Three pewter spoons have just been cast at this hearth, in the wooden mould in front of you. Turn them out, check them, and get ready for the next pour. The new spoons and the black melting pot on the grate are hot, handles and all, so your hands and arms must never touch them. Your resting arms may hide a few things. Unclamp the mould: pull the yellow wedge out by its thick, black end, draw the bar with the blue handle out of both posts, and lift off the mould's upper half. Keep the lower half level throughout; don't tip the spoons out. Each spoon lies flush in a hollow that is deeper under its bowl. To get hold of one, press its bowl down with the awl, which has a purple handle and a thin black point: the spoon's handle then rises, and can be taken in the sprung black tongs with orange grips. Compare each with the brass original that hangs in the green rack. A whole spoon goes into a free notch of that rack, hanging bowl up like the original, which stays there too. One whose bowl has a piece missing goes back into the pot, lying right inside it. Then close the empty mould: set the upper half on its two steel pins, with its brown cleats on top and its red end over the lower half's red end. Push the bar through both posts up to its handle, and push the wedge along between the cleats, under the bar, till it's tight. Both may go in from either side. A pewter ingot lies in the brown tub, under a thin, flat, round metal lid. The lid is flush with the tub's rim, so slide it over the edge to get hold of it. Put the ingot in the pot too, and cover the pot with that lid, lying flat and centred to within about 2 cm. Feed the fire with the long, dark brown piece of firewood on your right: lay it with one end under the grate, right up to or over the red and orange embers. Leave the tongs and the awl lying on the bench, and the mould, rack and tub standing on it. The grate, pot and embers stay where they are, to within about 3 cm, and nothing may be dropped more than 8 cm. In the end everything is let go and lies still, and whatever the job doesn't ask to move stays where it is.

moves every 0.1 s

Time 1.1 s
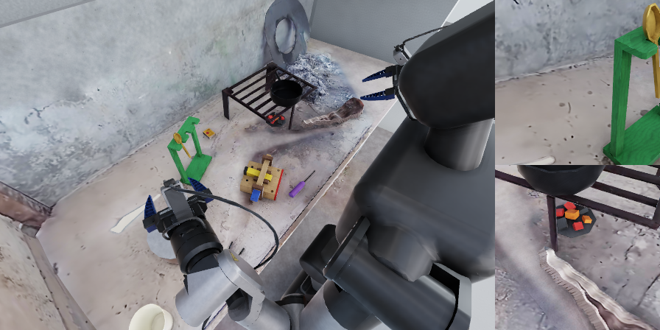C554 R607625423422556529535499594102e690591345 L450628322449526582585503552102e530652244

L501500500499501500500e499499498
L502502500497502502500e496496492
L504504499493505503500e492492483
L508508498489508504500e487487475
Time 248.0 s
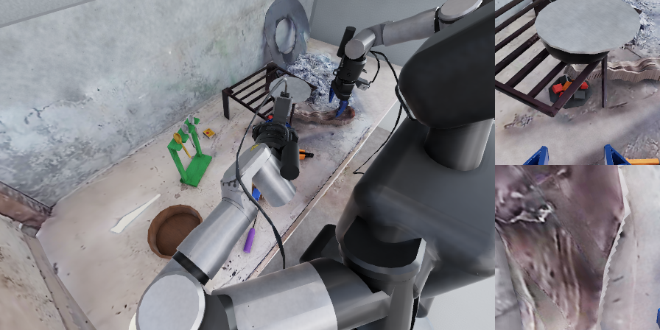C554 R599668448501600499506499400095e640563408 L525618374520537591597501478032e479589252

R503487496
R503487496
R503487496
R502487496
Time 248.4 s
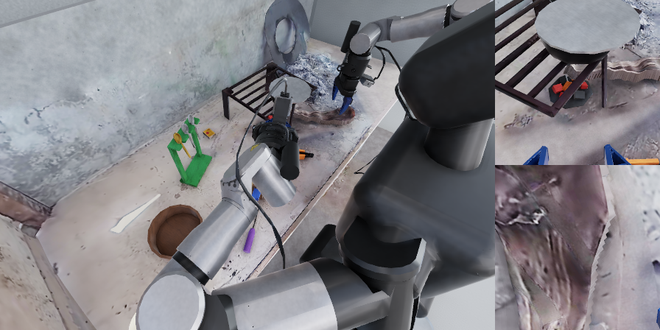C554 R600663446501600499506499400095e644561406 L525618374520537591597501478032e479589252

R502487497
R500492498
R499498499
hold
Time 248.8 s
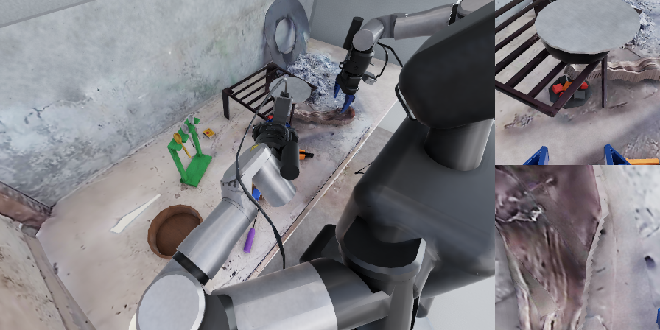C554 R601660445500600499506499400095e646561405 L525618374520537591597501478032e479589252

hold
hold
hold
hold
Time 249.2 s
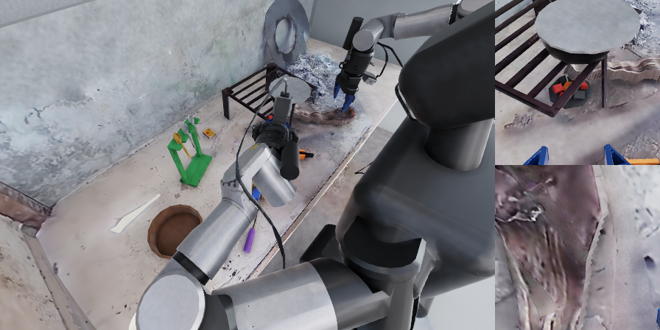C554 R601660445501600499506499400095e646561405 L525618374520537591597501478032e479589252

hold
hold
hold
hold
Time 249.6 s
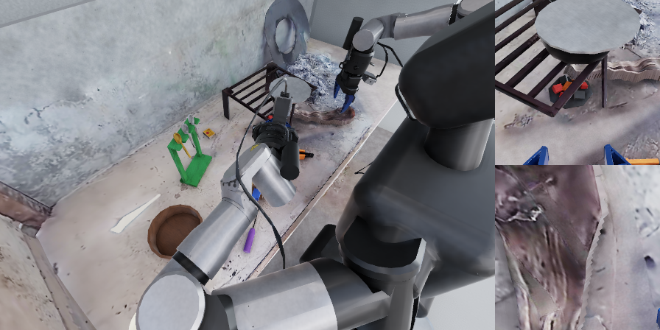C554 R601660445500600499506499400095e646561405 L525618374520537591597501478032e479589252

hold
hold
hold
hold
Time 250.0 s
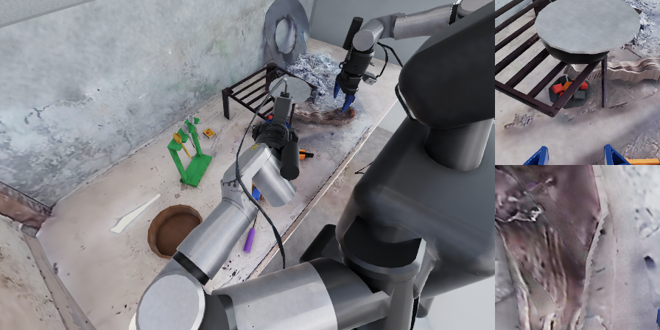C554 R601660445500600499506499400095e646561405 L525618374520537591597501478032e479589252

done
